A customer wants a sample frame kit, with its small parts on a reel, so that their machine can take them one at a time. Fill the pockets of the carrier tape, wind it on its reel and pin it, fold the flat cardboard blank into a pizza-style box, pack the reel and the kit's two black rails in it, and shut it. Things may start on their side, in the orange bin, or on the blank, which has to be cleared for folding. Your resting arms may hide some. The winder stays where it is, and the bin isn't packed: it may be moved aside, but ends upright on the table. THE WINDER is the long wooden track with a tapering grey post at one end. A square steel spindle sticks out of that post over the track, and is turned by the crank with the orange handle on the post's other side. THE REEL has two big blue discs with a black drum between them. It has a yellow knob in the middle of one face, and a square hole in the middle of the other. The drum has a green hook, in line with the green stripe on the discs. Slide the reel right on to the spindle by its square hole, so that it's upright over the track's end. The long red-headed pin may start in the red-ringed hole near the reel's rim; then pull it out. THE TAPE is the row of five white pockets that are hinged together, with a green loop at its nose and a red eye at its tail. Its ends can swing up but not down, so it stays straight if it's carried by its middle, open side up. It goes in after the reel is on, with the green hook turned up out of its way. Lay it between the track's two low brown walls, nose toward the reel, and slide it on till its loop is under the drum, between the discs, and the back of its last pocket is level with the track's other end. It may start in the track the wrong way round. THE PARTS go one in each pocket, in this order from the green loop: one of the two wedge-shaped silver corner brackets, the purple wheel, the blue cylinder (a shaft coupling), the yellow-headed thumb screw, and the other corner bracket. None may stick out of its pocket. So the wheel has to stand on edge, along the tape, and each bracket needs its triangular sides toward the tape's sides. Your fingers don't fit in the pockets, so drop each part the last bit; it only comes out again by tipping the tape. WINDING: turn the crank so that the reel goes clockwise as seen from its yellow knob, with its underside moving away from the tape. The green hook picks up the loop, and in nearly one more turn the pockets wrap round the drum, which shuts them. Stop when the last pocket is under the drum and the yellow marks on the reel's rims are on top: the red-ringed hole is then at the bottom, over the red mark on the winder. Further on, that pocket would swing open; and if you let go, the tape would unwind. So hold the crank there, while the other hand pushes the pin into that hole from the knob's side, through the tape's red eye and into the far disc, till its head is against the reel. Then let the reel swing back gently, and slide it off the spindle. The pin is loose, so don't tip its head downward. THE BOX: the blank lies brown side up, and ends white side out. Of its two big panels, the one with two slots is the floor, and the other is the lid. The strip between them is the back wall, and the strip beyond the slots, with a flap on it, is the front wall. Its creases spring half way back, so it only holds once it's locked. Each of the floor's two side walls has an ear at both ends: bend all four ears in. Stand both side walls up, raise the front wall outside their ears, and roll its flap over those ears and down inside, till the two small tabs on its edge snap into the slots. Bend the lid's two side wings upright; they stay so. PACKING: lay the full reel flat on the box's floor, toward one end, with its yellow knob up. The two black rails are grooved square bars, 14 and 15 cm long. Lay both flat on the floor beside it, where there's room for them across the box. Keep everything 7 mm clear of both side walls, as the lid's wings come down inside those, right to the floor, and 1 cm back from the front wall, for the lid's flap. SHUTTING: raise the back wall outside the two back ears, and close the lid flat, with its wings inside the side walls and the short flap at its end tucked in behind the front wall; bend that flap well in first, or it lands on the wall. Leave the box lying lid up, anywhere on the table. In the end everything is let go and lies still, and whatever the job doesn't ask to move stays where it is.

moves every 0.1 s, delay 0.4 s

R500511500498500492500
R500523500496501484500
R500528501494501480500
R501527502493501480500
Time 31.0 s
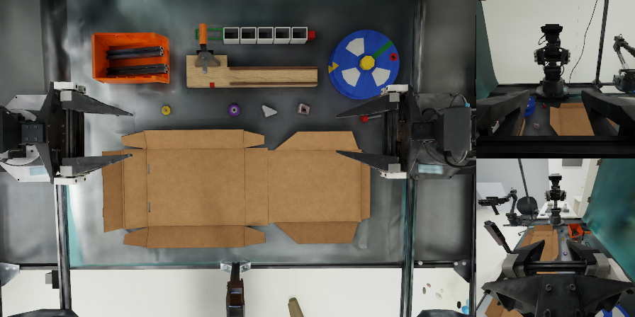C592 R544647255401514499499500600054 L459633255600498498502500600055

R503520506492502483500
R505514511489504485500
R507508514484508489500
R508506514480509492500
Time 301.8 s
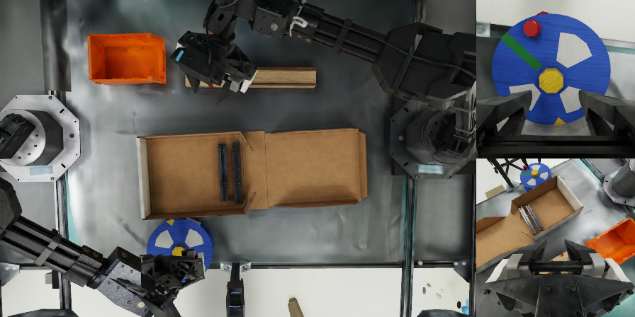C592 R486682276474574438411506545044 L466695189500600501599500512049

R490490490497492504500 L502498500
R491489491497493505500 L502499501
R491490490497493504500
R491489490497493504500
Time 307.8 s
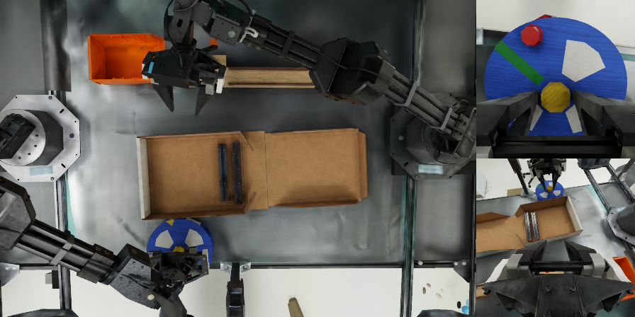C592 R475681269488565425402501517044 L468703188500600499599500511033

L500500500
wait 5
L499488499
L498476498
L499458498
L502442495
L504440505497499497490
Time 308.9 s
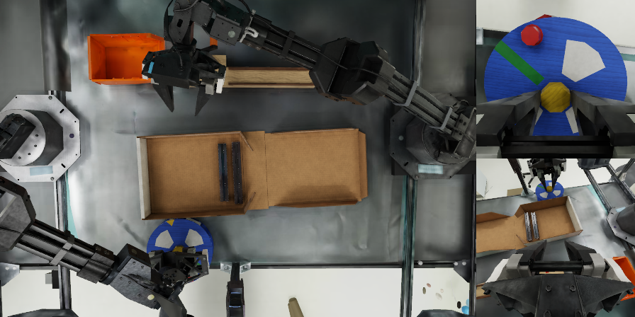C592 R475681269488565425402501517044 L468703189500600500599500511030

L504447518498497497490
L505464530498496497490
L507478539498495497490
L505490543498495498490
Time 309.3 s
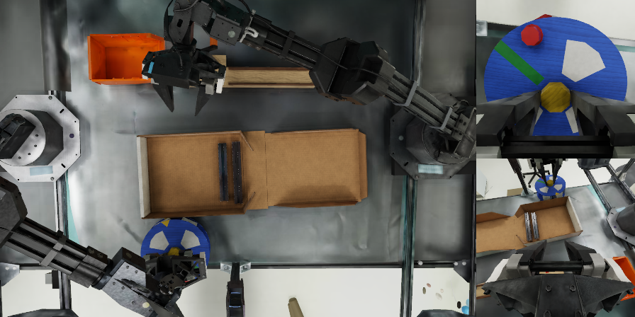C592 R475681269488565425402501517044 L466691190497600502599502511030

L503493529498496498490
L503494529499496498490
L501495532499497498490
L501496538499496499490
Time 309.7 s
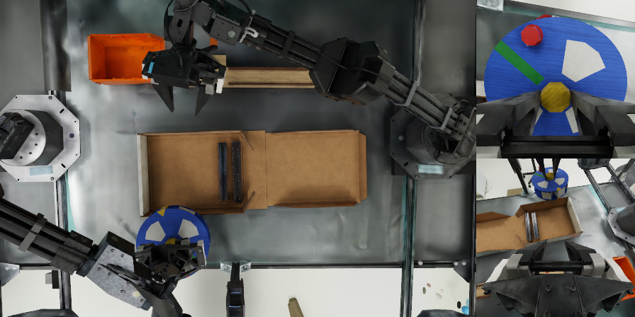C592 R475681269488565425402501517044 L468684202498600501599501516030

L503495530499496498490
L503496530499496498490
L502496529499497498490
L502496529499497499490
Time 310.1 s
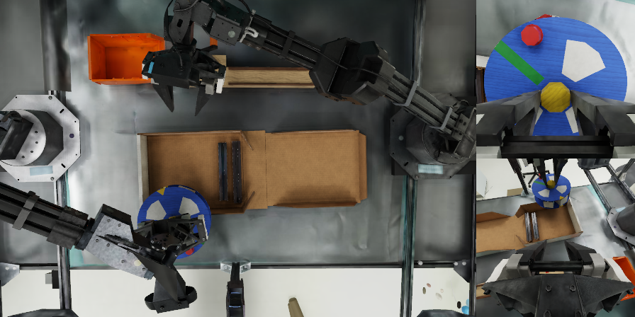C592 R475681269488565425402501517044 L468684212499600501598501520030

L502496527499496499490
L502496520499497499490
L501498514
L500501510
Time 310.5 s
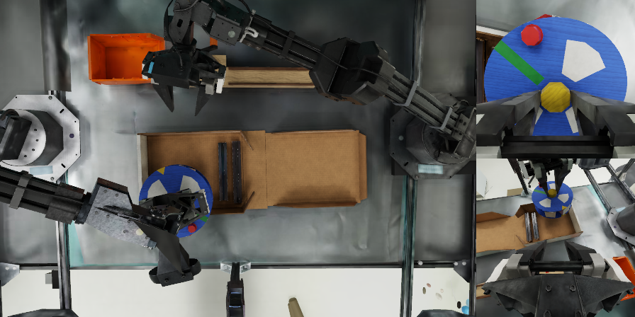C592 R475681269488565425402501517044 L469685224499600501597501525030

L500501508
L500501507499499499490
L501500507
L501500507
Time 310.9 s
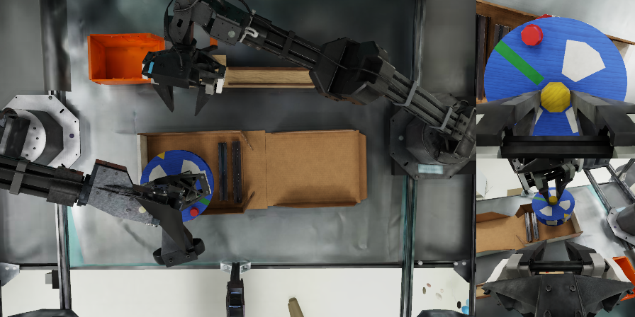C592 R475681269488565425402501517044 L469685230499600501596501527030

L501500507499499498490
L501499505
L501497503
L501496501
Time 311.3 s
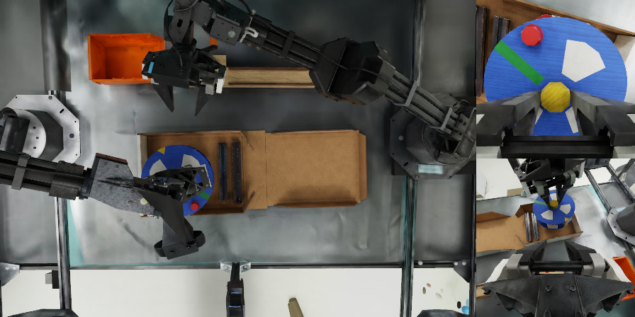C592 R475681269488565425402501517044 L469687233499600501596501528030

L500496500
L500496500
L501496500
L501498500
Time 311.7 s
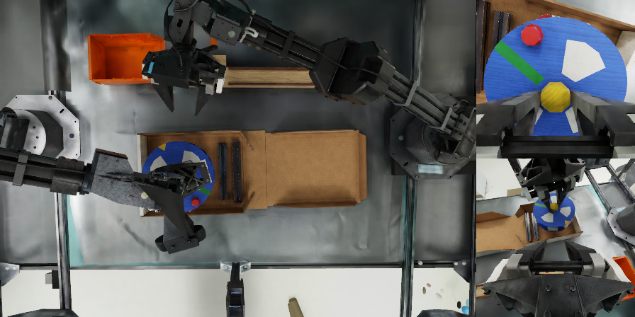C592 R475681269488565425402501517044 L470688234499600500596501529030

hold
hold
hold
hold
hold
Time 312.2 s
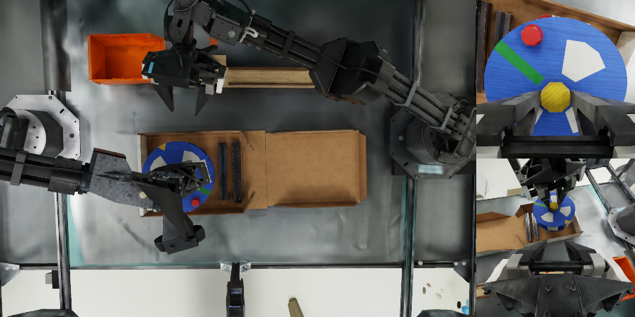C592 R475681269488565425402501517044 L470687234500600500596500529030

L500503502500501501490
L500506503500503501490
L500514503
L500521502
L500526501
L499527500
L499522500
L499519501
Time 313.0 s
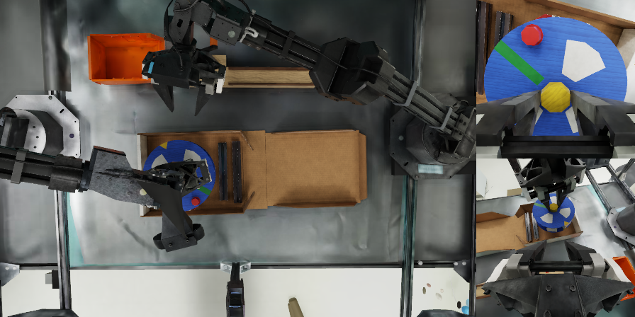C592 R475681269488565425402501517044 L470690235501600499597499526030

L499517501
L498516500
L498515500
L498513501
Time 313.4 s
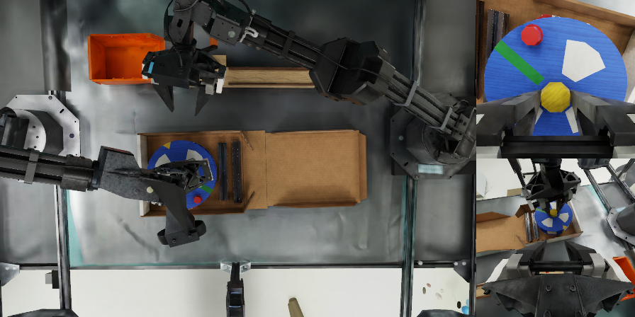C592 R475681269488565425402501517044 L470696235501600499597499526030

L498514501
L497514501
L498513501
L498509501
